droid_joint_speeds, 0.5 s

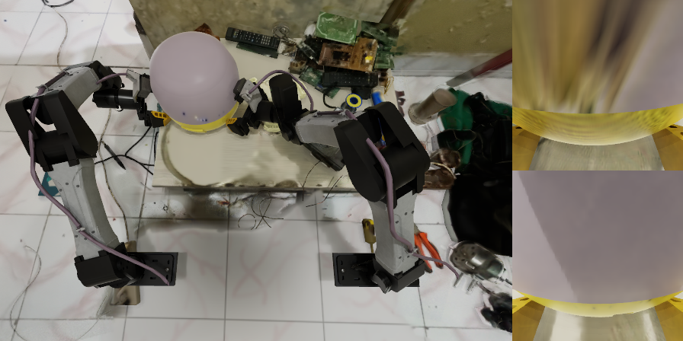R joints 30 137 79 29 -35 -18, 457 60 36, 35 85 -39, 93 -37 0, 94. L joints 14 158 125 -77 71 110, 484 272 22, 12 -94 -32, -99 -13 1, 94. Camera 91 -4 644, 27 0 -96, 0 -100 0

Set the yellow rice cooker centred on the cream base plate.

[-0.01, -0.03, 0.00, -0.05, 0.01, 0.00, 0.00, 0.02, -0.02, 0.03, -0.07, -0.04, 0.00, 0.00]
